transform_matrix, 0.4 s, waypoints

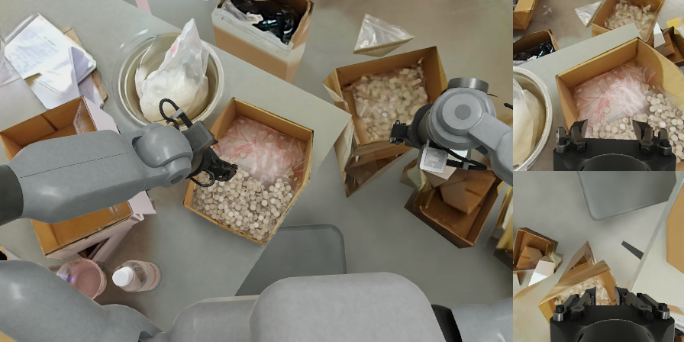R 381 -287 192, 15 0 -99, 25 97 4, 29. L 378 82 174, 24 -33 -91, -81 -58 -1, 68. Camera 120 30 1228, 20 -1 -98, -6 -100 0
right matrix: -0.957 0.253 0.145 0.381 0.256 0.967 0.003 -0.287 -0.140 0.040 -0.989 0.192; gripper: 0.029
left matrix: 0.527 -0.814 0.242 0.378 -0.745 -0.580 -0.330 0.082 0.409 -0.006 -0.912 0.174; gripper: 0.068

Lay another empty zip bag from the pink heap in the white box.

right matrix: -0.957 0.252 0.146 0.381 0.256 0.967 0.004 -0.287 -0.140 0.041 -0.989 0.192; gripper: 0.028
left matrix: 0.571 -0.776 0.268 0.377 -0.704 -0.631 -0.327 0.001 0.423 -0.002 -0.906 0.072; gripper: 0.069
